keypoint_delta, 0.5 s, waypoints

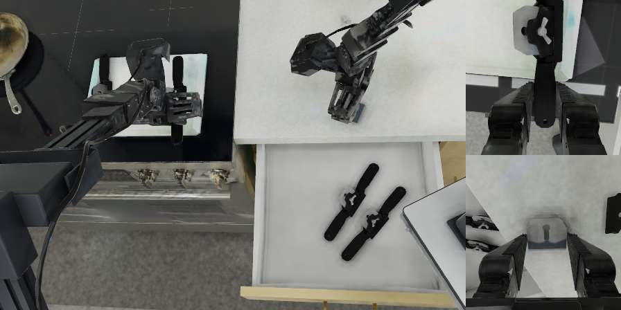R 116 827 409, 1 100 -2, 45 1 89, 44. L -242 782 385, -1 96 27, 100 0 5, 23. Camera 850, -15 92 36, 99 16 0

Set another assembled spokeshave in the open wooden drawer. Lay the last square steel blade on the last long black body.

R497492501500500506495499499 L500500500489500499512500501
